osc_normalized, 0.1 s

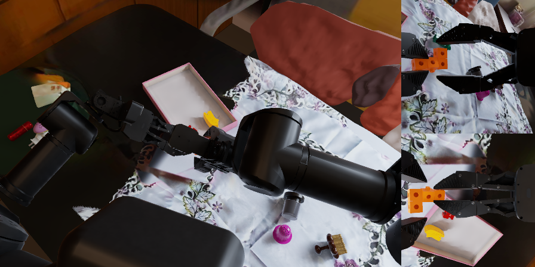R 444 72 137, 42 42 -81, 90 -8 43, 56. L 443 116 123, 17 -84 -51, -90 8 -43, 19. Camera 25 -70 876, 52 19 -83, 34 -94 0

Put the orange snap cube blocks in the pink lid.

[-0.014, -0.052, 0.021, 0.000, 0.000, 0.000, -0.09, 0.006, 0.050, -0.008, 0.000, 0.000, 0.000, 1.00]
